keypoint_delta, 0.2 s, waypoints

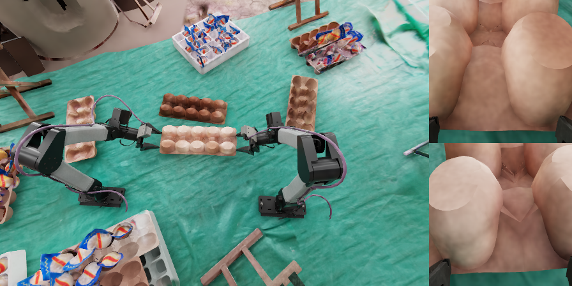R 99 816 328, -88 48 4, 6 4 100, 70. L -286 819 346, 87 49 -4, -3 -3 -100, 70. Camera 888, -2 93 37, 100 2 0

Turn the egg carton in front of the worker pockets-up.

R475486525492473486480463495 L503487527503471477522464485
